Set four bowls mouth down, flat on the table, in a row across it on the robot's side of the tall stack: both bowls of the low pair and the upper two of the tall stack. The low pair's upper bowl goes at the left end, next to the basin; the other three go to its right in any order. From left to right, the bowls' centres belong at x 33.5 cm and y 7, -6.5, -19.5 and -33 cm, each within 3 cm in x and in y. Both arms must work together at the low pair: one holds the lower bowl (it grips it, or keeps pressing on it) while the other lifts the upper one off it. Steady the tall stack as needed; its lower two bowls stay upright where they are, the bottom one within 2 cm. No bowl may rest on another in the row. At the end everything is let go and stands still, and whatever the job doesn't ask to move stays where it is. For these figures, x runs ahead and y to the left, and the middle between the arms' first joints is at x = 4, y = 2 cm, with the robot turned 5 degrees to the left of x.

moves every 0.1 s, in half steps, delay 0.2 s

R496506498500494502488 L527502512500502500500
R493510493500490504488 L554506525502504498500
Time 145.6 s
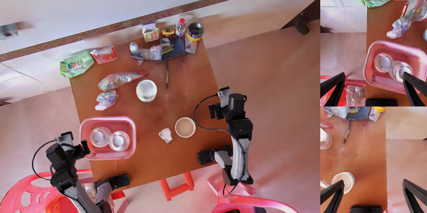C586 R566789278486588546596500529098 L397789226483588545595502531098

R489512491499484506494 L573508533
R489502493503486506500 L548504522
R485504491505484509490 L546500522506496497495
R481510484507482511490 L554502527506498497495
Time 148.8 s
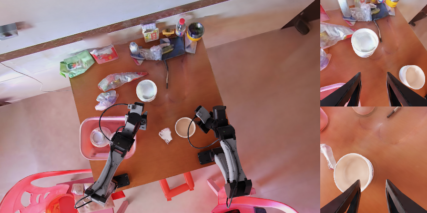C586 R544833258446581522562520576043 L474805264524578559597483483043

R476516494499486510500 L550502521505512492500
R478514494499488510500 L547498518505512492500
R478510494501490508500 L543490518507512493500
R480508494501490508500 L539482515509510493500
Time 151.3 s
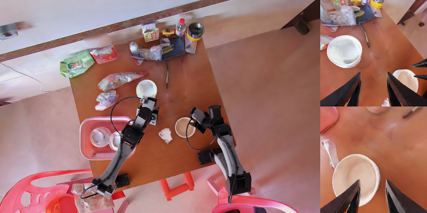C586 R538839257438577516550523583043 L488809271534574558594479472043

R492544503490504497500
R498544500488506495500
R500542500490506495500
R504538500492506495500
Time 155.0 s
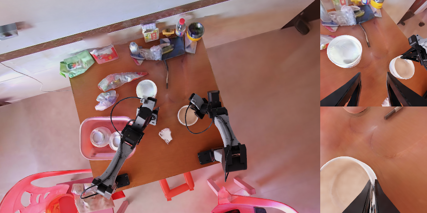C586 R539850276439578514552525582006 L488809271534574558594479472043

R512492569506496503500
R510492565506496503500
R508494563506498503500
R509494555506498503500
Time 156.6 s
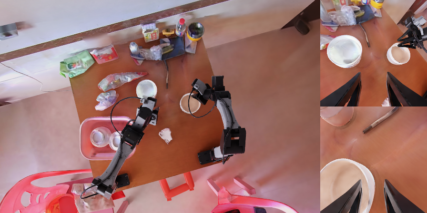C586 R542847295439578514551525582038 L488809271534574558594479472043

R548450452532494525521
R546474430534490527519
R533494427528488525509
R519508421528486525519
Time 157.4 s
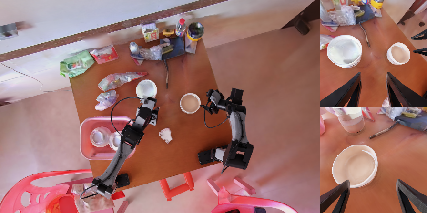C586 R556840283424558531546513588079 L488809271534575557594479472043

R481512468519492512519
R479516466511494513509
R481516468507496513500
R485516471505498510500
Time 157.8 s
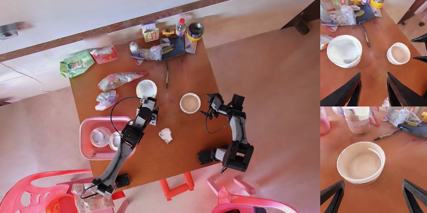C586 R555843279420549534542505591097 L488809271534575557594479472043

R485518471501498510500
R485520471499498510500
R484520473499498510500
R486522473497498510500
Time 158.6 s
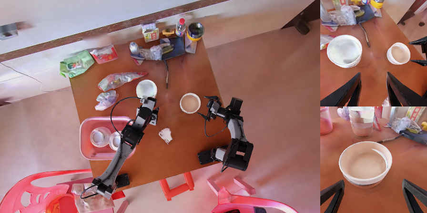C586 R553846277417541537540499592097 L488809271534575557594479472043

R492512479491500505500
R492512479491500505500
R493508483494500503500
R497504490
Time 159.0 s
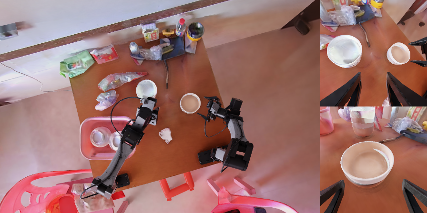C586 R553847276416541536540500592097 L488809271534575557594479472043

R499502494
hold
hold
hold
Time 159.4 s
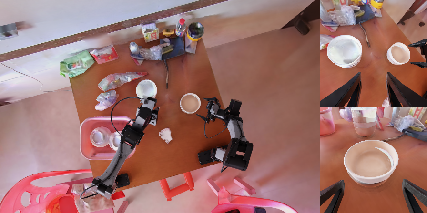C586 R552847274416541535540502592097 L488809271534575557594479472043

hold
R494516495501500506500 L527512508
R489532493505500512500 L553522519
R483546486504500518500 L576530527
R485532485498500518500 L562504528507498495500
R481522488494500518500 L559486531511496493500
R476514500501500516500 L563480538513494491500
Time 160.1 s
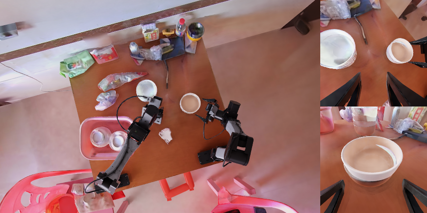C586 R551853273414535538540499592097 L495818271533578553594480471043

R472522500497500516500 L580490543513496493500
R473520490487498515500 L560494529509496495500
R477514492483498511500 L557500531509496495500
R478504502490498505500 L561496538511494493500
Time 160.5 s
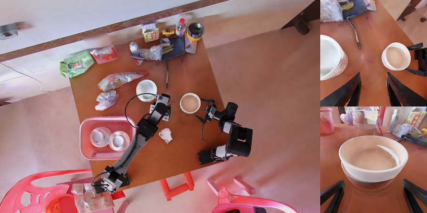C586 R549856274412527540541496591097 L504822275533577554593480471043

R475502506494498503500 L576502543511496493500
R482506502494500501500 L558498529507496495500
R484510505490502501500 L554506529507496495500
R485510509492502499500 L553510533509496493500
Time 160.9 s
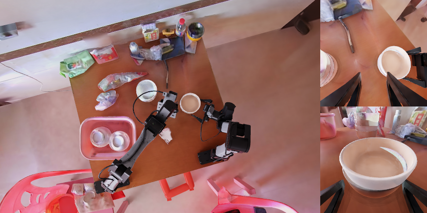C586 R546855274411524538539500592097 L513828279533577554594480471043

R481510510494502497500 L561522538509496493500
R485510507494502497500 L548514526507496495500
R485510509494502497500 L538520521507496495500
R487510511 L532514523511496493500
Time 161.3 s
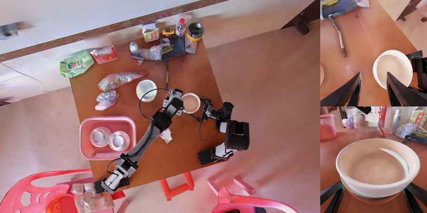C586 R544855275411524538540501592097 L520835283533577554594480471043

R487510511 L530516525511496493500
R489508513 L525526514506496497500
R491506513 L521528510
R493504511 L516524505
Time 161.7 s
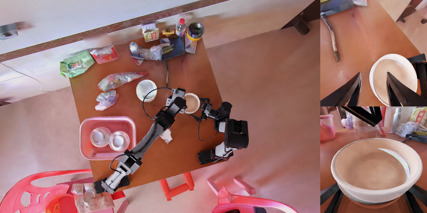C586 R543856276411525538540503591097 L524841286534575556593480471043

R495504512 L512520505
R495502512 L508518503
R495502512 L506524501
R495502514 L506526501
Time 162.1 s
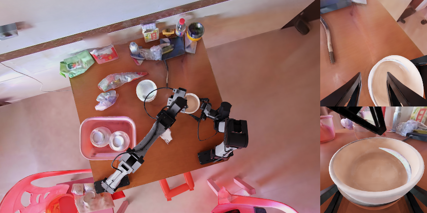C586 R542856276411525538541505591097 L525845287534574557593479471043

R497502512 L506526501
R499500510 L506524501
R501498508 L506518501
R501498506 L506514501
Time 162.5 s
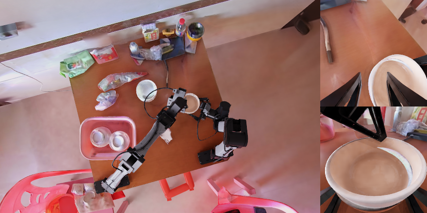C586 R541857276411526538540504592097 L525848287534575557593479471043

R501498506 L506508501
R502500504 L506506501
R502500504 L506506501
L506506501
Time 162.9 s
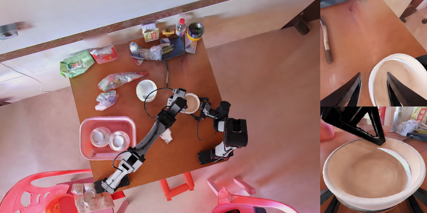C586 R541857277411526538540504592097 L525849287534575557593479471043

L506506499
L504504498
hold
hold
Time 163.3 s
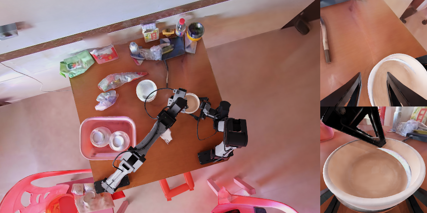C586 R541857277411526538540503592097 L526849287534574558594479472043

hold
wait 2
R496500502 L500500500500502500460
R492500503 L500498500500502500460
R494500501 L500500500500502500482
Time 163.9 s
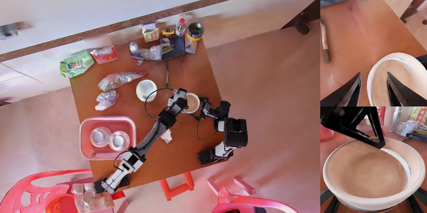C586 R541857277411526538540503591097 L526850287534574558594479472031

R491502491496496504500 L498500502500500500494
R491500491496496504500 L498500500498500500494
R491500489496496504500 L498502500498500500494
R493500489496496504487
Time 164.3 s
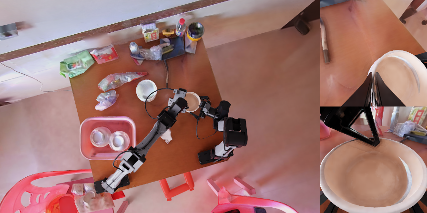C586 R542857279412526540542501591098 L526849287534574558594479472006

R493500489496496504487
R493500489496496502488
R493500489496496502489
R493500491496496502489
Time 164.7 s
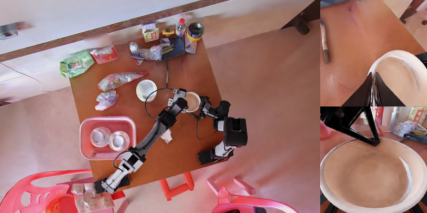C586 R542857279412526540542501591097 L526849287534574558594479472006

R493498491
R495498491
R495498491
R495498491
R495498491
R495498491
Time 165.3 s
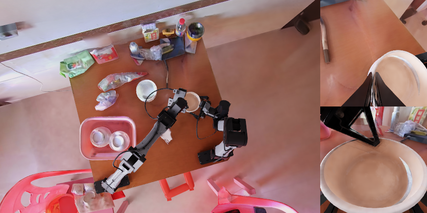C586 R541857279412527540542501591097 L526850287534574558594479472006

R497500492
R497500494
R497498494
R497498494
R497500494
R497500494
R497500494
R497500492 L501470508
R497500494 L500442518
L504436522
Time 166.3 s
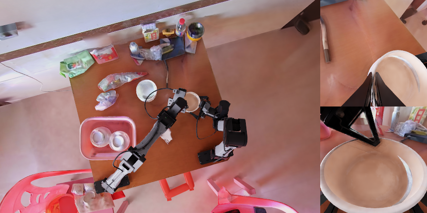C586 R541857279412527539541502591097 L526849287533575557594479473006

R506500505 L502420526502496480494
R506502505 L494404526497492466494
R507500507 L490394525490486453494
R509502511502506498490 L488384525487480445494
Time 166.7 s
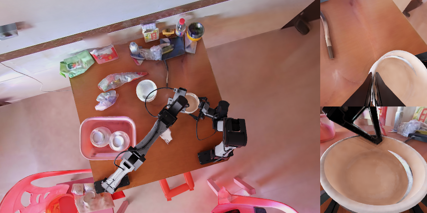C586 R540857277411526536539504592097 L525848286531580551594481473006

R509502511502506498490 L486370525485478440494
R509502511 L480358522485476438494
R509502511 L482360520496480451494
R507502511 L483358513496480451494
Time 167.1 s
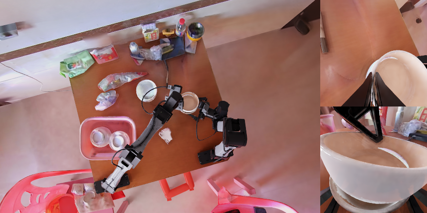C586 R540857276411526536539504592097 L523848286542580542591461484006

R505502509 L488364499491484447494
R505502509502502498514 L489366489485484442494
R505502507 L485366487481484440494
R528488497 L479362486481484438494
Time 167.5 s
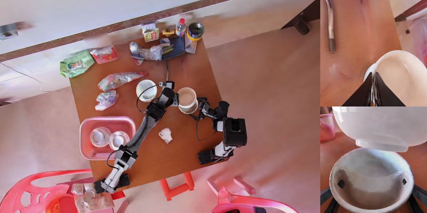C586 R540857277411526537539504592097 L519841289551576541583445498006

R552476485 L478360482481484438494
R545432490516498499500 L480366478483488444494
R524398502532492499500 L484374474485490448494
R509384507536488501500 L488380475488492451494
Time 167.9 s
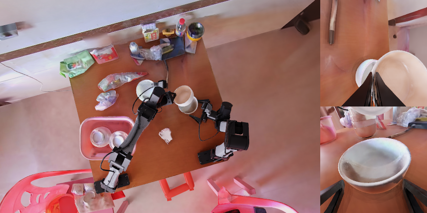C586 R545858273412529536542517589097 L515835288563568538568428515006

R505412509530492501500 L492392477493494461494
R495416506528492502500 L488392475493494463494
R484414497518492506500 L484390474493494461494
R478400494515492507500 L476388474494494459494
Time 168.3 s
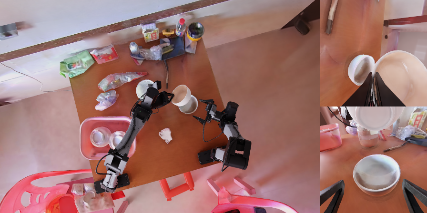C586 R547845272410525536539509591097 L513831286571561535555421527006

R482418498511492507500 L480390478497496466494
R474422494505492509500 L480394474497496466494
R465420491503492508500 L481394470495494461494
R457406488505492510500 L475396466494494459494
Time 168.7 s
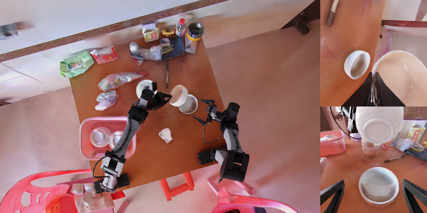C586 R545834271409520536537504593097 L510828285576555535543417536006

R467428491501494508500 L479400470495496465494
R465438489493496509500 L477404468495496467494
R457436490495496510500 L475406464495496465494
R449424489497496510500 L470406459491494461494
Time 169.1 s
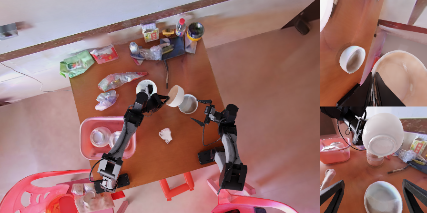C586 R539822269406515532532500595097 L507826282580548536530416544006

R463446493491500507500 L475408466495496467494
R460450496491502507492 L473412463493496467494
R452440502497502508492 L471416459495496465494
R444430499501502508500 L468418455493496465494
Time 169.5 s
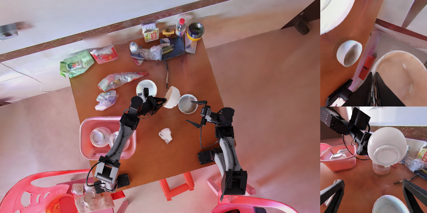C586 R532813266404510527527502596096 L503823279584540537518416552006

R459438506499506508500 L471422461495498471494
R463444513501508508495 L471426459496498474494
R465452515503506508495 L472426457500500476494
R465456515503506506500 L470430457502500478494
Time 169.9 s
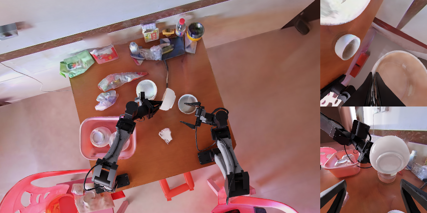C586 R524807264403507523523504597089 L499822275586533538505419558006

R468464517501506506500 L473428463506500480494
R474468518503506506500 L477430466508502483494
R478468516504506504500 L481432468507502485494
R481470514502506504500 L483432470509502487494
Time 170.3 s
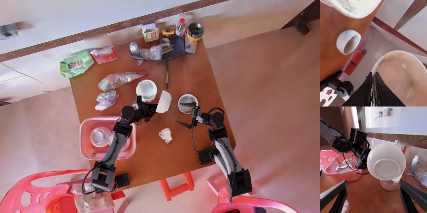C586 R518803264402504521521503598086 L495822271588529539499422562006

R481468514504506504500 L484432473511502487494
R481472514504506504500 L484432474511502487494
R483470515506506505500 L484434474511502487494
R487472515506506505500 L488434477511502487494
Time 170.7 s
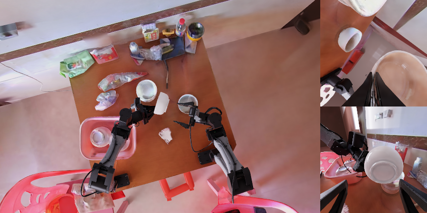C586 R515802264402502521521504598086 L493822269588528539496423564006

R493472513506506503500 L490434479513502489494
R495476514504506502500 L494434481513502491494
R495476512506506503500 L493434483515504491494
R495478510504506502500 L493434485515504491494
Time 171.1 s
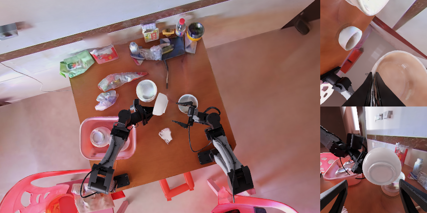C586 R514801265402501521521504598086 L492821268588527539494424565006

R495478510504504502500 L493436485515504491494
R497480510 L495442488515502493494
R499488506 L497460490510502495494
R500496502 L499482494
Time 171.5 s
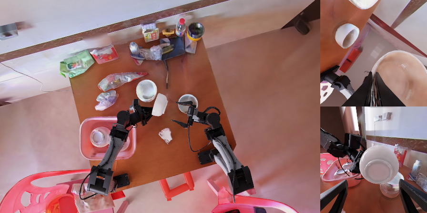C586 R513799265402500522522503597086 L492817267589523539493422562006

hold
L498504500
L500502502
hold
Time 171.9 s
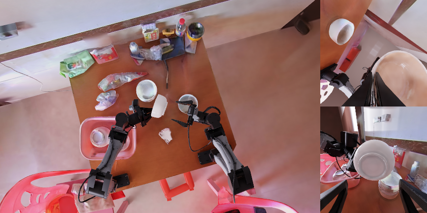C586 R513798266403500523523503597086 L492813266590520539492420560006

hold
R471494509501492508510
R450488516503486514510
R446496519497486514505
R456508518489492507500
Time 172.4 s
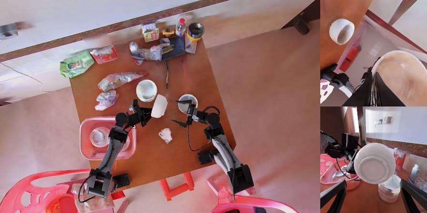C586 R511796267402496520520500598092 L491813266590520539492420560006

R462508517492496503500
R467504515
R473504514
R479504512500502504500
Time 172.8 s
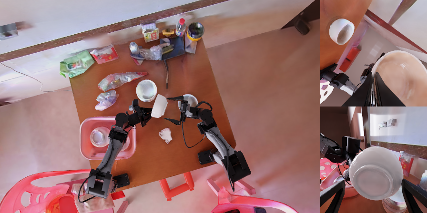C586 R503797269401493514514503599095 L491813266590520539492420560006

R483504513
R485508513
R483508509
R483508507
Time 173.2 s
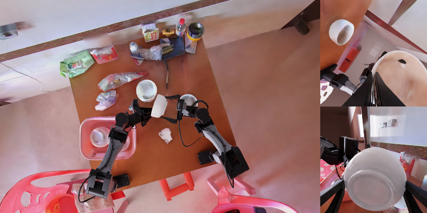C586 R499797271401491514514503599095 L491813266590520540492420560006

R484508505
R490506503
R492506499
R494506497
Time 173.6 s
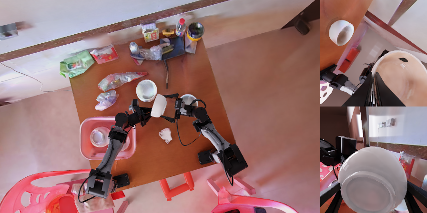C586 R497798272402491515515504599095 L491813266589520540491420560006

R496506498
R496506498
R496506498
R496506498
R496506498
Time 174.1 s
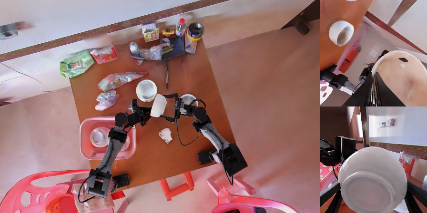C586 R497798272402491515515504599095 L491813267589520540491420560006

R498506498
R498506498
R498504498
R498504498
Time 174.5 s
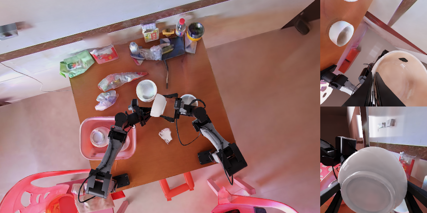C586 R497798272402491516515504599095 L490813267589520541491420560006

R498504498
R498504498
R498504498
R498504498
R498504498
R498504498
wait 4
R500502498500500498460
R500502498500500498460
R500502498500500498460
R500500498502500500460
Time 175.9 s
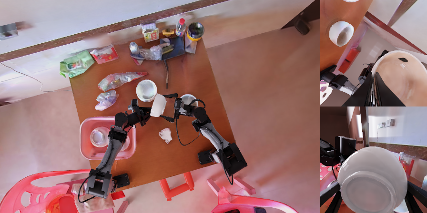C586 R496798272402491516516503599095 L490813267589520541491420560006

R500500498502500500460
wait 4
L502500498500500500527
L502500498500500500527
R504498500 L498500502498500500517
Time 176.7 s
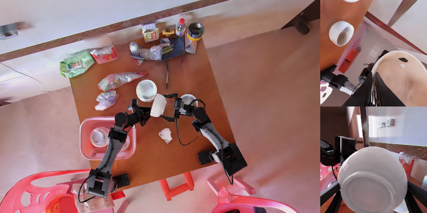C586 R496798272402491516515504599095 L491813267589520540491420560010

R513484509504504504490 L483502513498494502500
R513484509502506504490 L483502515498492502500
R511484507 L487502513500492502500
R524484496495506488490 L462502523500492502507
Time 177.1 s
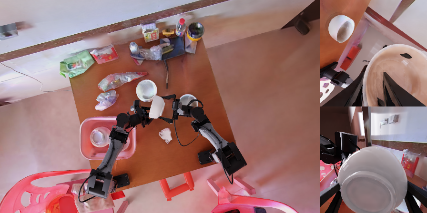C586 R495800271401493513512504599095 L493813264591520537493420560031

R536484483488506475490 L437504531500494502507
R528468474497504470490 L419496535509500511500
R511460471505498470490 L408484544520502520500
R498460480510496479490 L429478536528506521500
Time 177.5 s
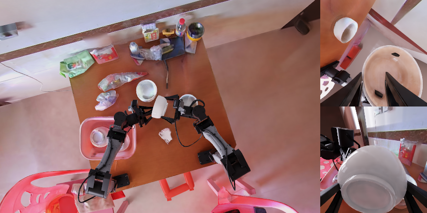C586 R499803270402508518519516597094 L488815266591522536493424564038

R487454483514498479490 L450484520536518527500
R484458478508500473490 L452494516535524535500
R476466474505500466490 L446496525543526540500
R472466477505502466490 L441500533550528543500
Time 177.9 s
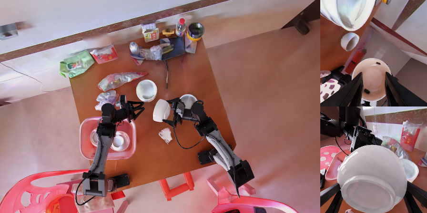C586 R500806266405529515522521595094 L474812271587532537503422562038

R466474481505502466490 L443506535552530545500
R461488485501504464490 L443510535552530545500
R457508490496506459490 L442516539554528547500
R457518490492508457490 L440522539550526549500
